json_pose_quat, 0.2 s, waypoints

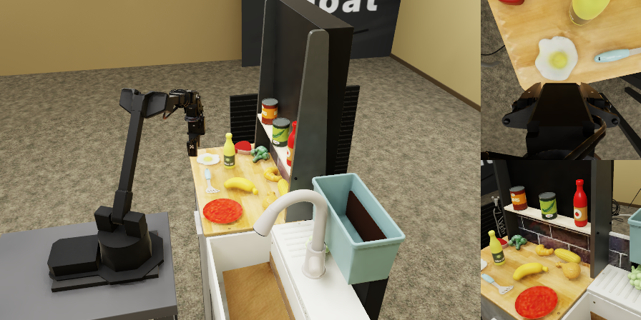R 180 380 46, 0 0 -100, -21 -98 0, 56. Camera 126 -692 661, 15 84 -53, 98 -18 -1
{"arm": {"position": [0.180, 0.380, 0.046], "rotation": [0.002, 0.994, -0.106, 0.000], "gripper": 0.056}}

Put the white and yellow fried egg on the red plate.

{"arm": {"position": [0.179, 0.391, 0.048], "rotation": [-0.003, 0.994, -0.114, 0.000]}}
